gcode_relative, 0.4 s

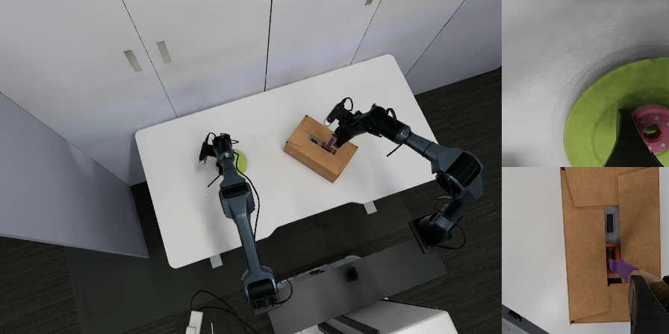R 391 -109 280, 26 18 -95, 58 -82 0, 16. L 491 274 25, -2 0 -100, 87 -49 -1, 33. Camera 48 321 1455, 26 -9 -96, -32 -95 0

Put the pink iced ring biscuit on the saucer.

T1 G91 G1 X0.0 Y0.0 Z0.0 A0.0 B0.0 C0.0 S0.0
T2 G91 G1 X0.6 Y-0.4 Z0.2 A0.1 B-0.1 C0.4 S45.9
